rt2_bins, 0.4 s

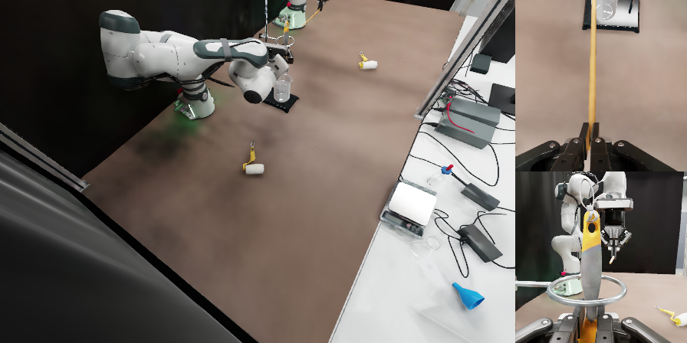R 343 -243 294, -18 98 0, 98 18 -1, 17. L 330 127 319, 1 -31 -95, -100 -8 2, 6. Camera 844 -1138 868, -35 42 -84, 83 56 -6

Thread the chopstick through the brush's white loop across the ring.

0 128 128 128 128 128 128 254 110 85 168 125 128 138 254
